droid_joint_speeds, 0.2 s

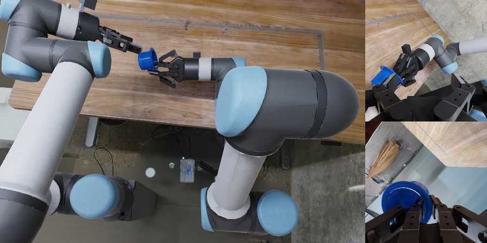R joints -178 -66 132 -160 -6 52, 423 144 184, -3 99 -11, -73 -10 -67, 9. L joints -181 -103 121 -119 -145 32, 402 178 347, 10 -82 -56, -65 -48 59, 85. Camera -11 17 969, 31 1 -95, 9 -100 1

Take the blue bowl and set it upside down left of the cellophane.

[0.07, 0.22, 0.01, -0.30, 0.82, 0.01, 1.00, 0.00, 0.00, 0.00, 0.00, 0.00, 0.00, 0.00]
